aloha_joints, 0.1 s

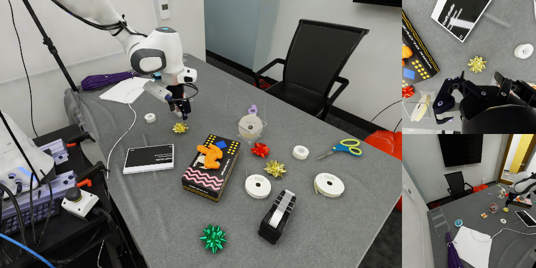R joints -3 26 -6 -123 6 149 -21, 562 -93 92, 0 0 -100, -9 100 0, 88. Camera 258 -721 611, 40 61 -68, 81 -59 -5
[-0.060, 0.448, -0.108, -2.141, 0.100, 2.599, -0.367, 1.00]

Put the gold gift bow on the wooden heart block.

[-0.055, 0.466, -0.109, -2.139, 0.104, 2.612, -0.367, 1.00]
